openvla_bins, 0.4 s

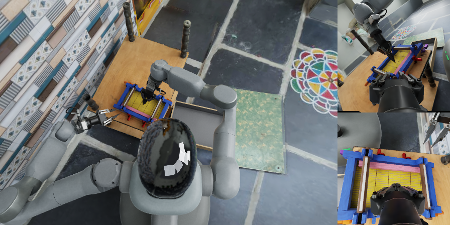R -156 -50 1230, -38 55 75, -89 -44 -12, 0. L -287 -3 1137, 73 -32 61, 28 95 16, 26. Camera 1533, 2 -36 -93

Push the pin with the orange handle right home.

128 128 128 128 128 128 0 121 92 134 127 115 161 67
